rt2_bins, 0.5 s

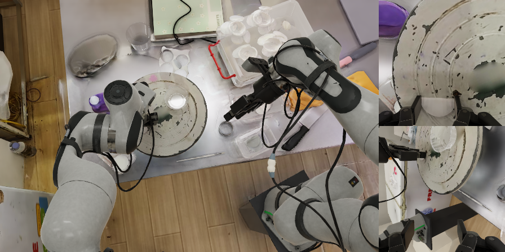R 325 -249 249, -6 78 -62, -2 -62 -78, 66. L 460 13 132, -2 -1 -100, -31 -95 1, 53. Camera 143 -4 1302, 20 -11 -97, -47 -88 0

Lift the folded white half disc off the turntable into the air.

0 128 128 128 128 128 128 66 126 139 129 129 129 177 106
